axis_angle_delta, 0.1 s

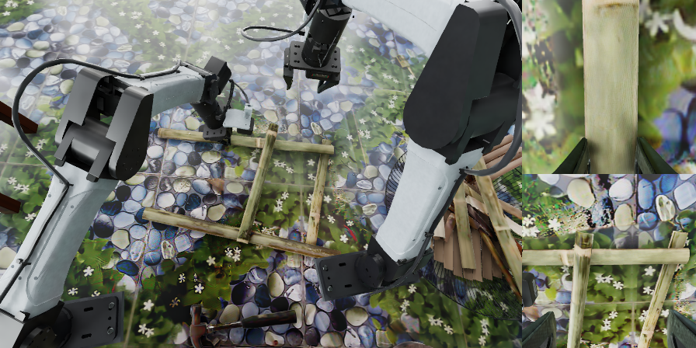R 411 -224 235, 5 -1 -100, -23 -97 0, 70. L 415 -48 24, -8 -34 -94, -97 22 0, 30. Camera 27 -10 689, 36 -16 -92, -16 -98 11

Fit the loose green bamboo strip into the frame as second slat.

right rotation: 0.82 0.46 0.35 0.1; gripper: 7.0
left position: -0.1 -2.3 0.3; rotation: -0.21 -0.37 -0.91 4.4; gripper: 0.0
